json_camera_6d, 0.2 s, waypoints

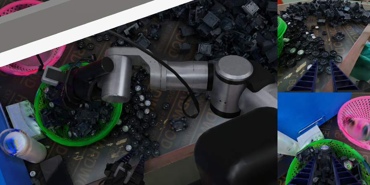R -238 5 1094, -71 15 68, 17 -91 38, 40. L -1 187 1163, 44 -70 56, 88 46 -13, 31. Camera 1211, 0 -28 -96
{"right": {"position": [-0.238, 0.005, 1.094], "rotation": [-0.680, -0.383, -0.625, 0.166, -0.911, 0.378], "gripper": 0.040}, "left": {"position": [-0.001, 0.187, 1.163], "rotation": [0.166, -0.551, -0.818, 0.881, 0.456, -0.128], "gripper": 0.031}}

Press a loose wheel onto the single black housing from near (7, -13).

{"right": {"position": [-0.237, 0.008, 1.109], "rotation": [-0.688, -0.316, -0.653, 0.133, -0.940, 0.314], "gripper": 0.015}, "left": {"position": [-0.001, 0.187, 1.163], "rotation": [0.167, -0.552, -0.817, 0.881, 0.455, -0.127], "gripper": 0.030}}
